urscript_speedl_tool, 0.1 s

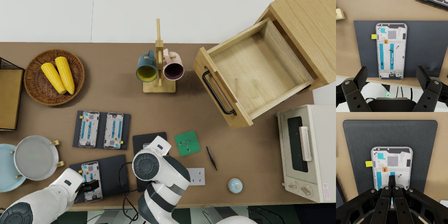R -43 842 -68, 0 100 -1, 99 1 13, 1. L -307 774 -169, 0 100 0, 98 0 19, 88. Camera 873, 3 99 16, 100 -3 0

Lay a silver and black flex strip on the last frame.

speedl(in_tool([0.001, -0.004, 0.020, 0.00, 0.00, 0.00]), a=5) # right
rq_move(255) # right
speedl(in_tool([0.000, 0.000, 0.000, 0.00, 0.00, 0.00]), a=5) # left
rq_move(0) # left
